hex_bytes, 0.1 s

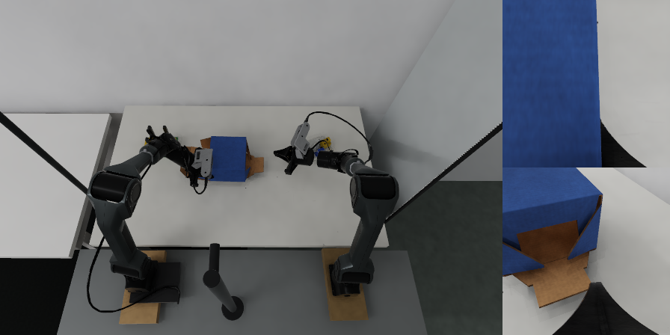R 96 910 552, -81 44 38, 41 -1 91, 0. L -146 946 485, 52 85 -4, -3 -3 -100, 2. Camera 1014, 0 88 48, 100 0 0

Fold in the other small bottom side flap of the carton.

800805806800800800FFF8018017FB7FA7F9804FFF
